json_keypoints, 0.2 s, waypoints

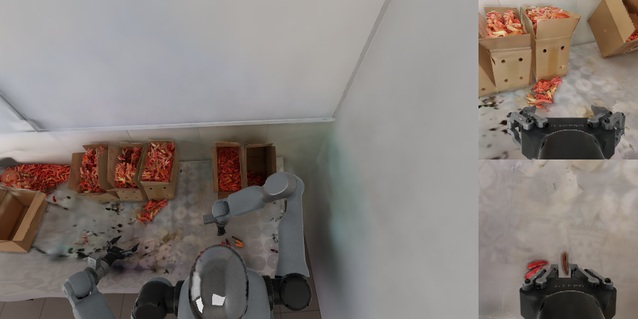R 352 37 65, -2 11 -99, 99 15 0, 18. L 302 467 192, 76 -31 -57, -38 -93 0, 102. Camera -84 -37 1446, 55 -4 -83, -6 -100 1
{"right": {"points": [354.1, 24.6, 183.9, 333.3, 34.5, 64.6, 371.1, 40.3, 64.6]}, "left": {"points": [211.0, 504.5, 261.0, 279.0, 411.2, 192.0, 325.0, 523.8, 192.3]}}

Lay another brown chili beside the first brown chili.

{"right": {"points": [354.6, 25.0, 182.7, 334.5, 35.1, 63.4, 371.9, 40.7, 63.5]}, "left": {"points": [211.0, 504.5, 261.0, 279.0, 411.1, 192.0, 325.1, 523.9, 192.3]}}
